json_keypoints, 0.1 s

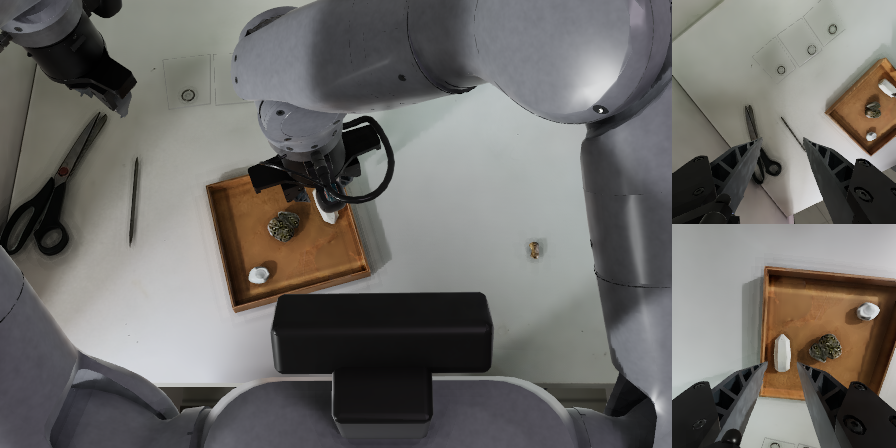R 344 74 42, 0 0 -100, -35 94 -1, 33. L 410 311 138, 0 0 -100, -55 -84 0, 48. Camera -32 -4 856, 38 7 -92, 1 -100 -7
{"right": {"points": [343.7, 74.5, 162.1, 353.5, 49.4, 42.3, 335.1, 98.7, 42.0]}, "left": {"points": [409.6, 310.8, 257.9, 391.2, 282.3, 137.9, 428.3, 339.4, 137.9]}}

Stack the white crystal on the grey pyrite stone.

{"right": {"points": [342.0, 74.6, 144.3, 351.3, 49.6, 24.5, 333.5, 97.9, 24.1]}, "left": {"points": [409.6, 310.5, 257.9, 391.0, 281.8, 137.8, 428.5, 339.4, 137.9]}}
